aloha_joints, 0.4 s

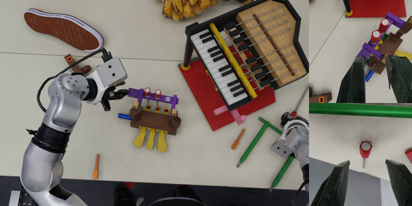R joints -46 -83 56 16 -59 -23 32, 321 -382 39, 51 -34 -79, 56 83 0, 45. L joints -97 65 -59 19 -48 51 -66, 360 107 220, 29 -63 -72, -91 -42 0, 23. Camera 87 38 933, 31 0 -95, -2 -100 0
[-1.690, 1.133, -1.023, 0.332, -0.831, 0.899, -1.147, 0.28, -0.803, -1.448, 0.978, 0.286, -1.025, -0.395, 0.557, 0.54]

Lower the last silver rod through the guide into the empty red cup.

[-1.690, 1.133, -1.023, 0.332, -0.831, 0.899, -1.147, 0.28, -0.819, -1.369, 0.999, 0.400, -1.072, -0.397, 0.511, 0.55]
